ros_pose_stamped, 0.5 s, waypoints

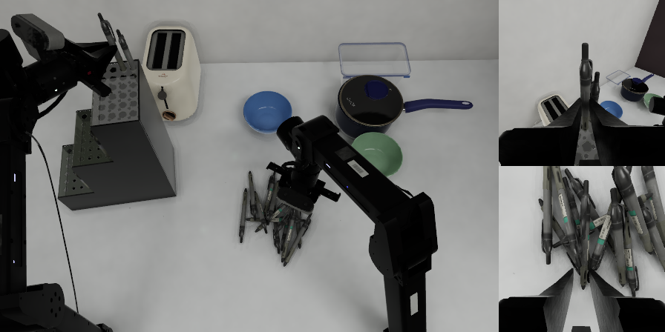R 342 -105 35, -15 7 -99, 50 86 -1, 21. L 476 243 399, 75 -61 -25, -63 -78 2, 9. Camera 0 0 902, 44 1 -90, 0 -100 -1
right_pose: {position: {x: 0.3420, y: -0.1048, z: 0.0355}, orientation: {x: -0.260, y: -0.962, z: -0.015, w: 0.084}}
right_gripper: {position: 0.0208}
left_pose: {position: {x: 0.4760, y: 0.2433, z: 0.3986}, orientation: {x: 0.747, y: -0.257, z: 0.575, w: 0.212}}
left_gripper: {position: 0.0093}

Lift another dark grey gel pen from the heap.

right_pose: {position: {x: 0.3456, y: -0.1042, z: 0.0229}, orientation: {x: -0.264, y: -0.962, z: -0.017, w: 0.072}}
right_gripper: {position: 0.0000}
left_pose: {position: {x: 0.4763, y: 0.2454, z: 0.4004}, orientation: {x: 0.742, y: -0.260, z: 0.581, w: 0.210}}
left_gripper: {position: 0.0000}
